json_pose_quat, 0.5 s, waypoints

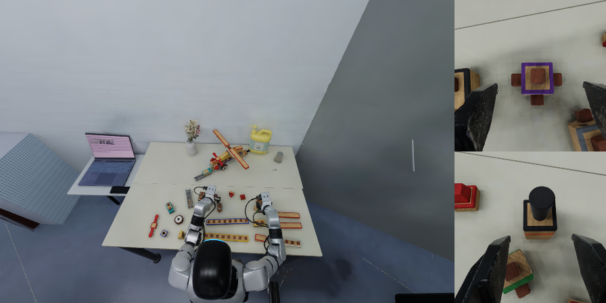R 395 -237 60, 71 15 -69, 20 -98 -1, 51. L 423 62 52, 63 -16 -76, -23 -97 2, 74. Camera -57 -44 1066, 65 2 -76, 3 -100 -1
{"right": {"position": [0.395, -0.237, 0.060], "rotation": [0.045, -0.914, -0.090, -0.394], "gripper": 0.051}, "left": {"position": [0.423, 0.062, 0.052], "rotation": [0.047, 0.932, -0.104, 0.344], "gripper": 0.074}}

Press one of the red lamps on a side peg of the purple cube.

{"right": {"rotation": [0.045, -0.914, -0.091, -0.393], "gripper": 0.052}, "left": {"position": [0.439, 0.060, 0.014], "rotation": [0.042, 0.931, -0.103, 0.347]}}
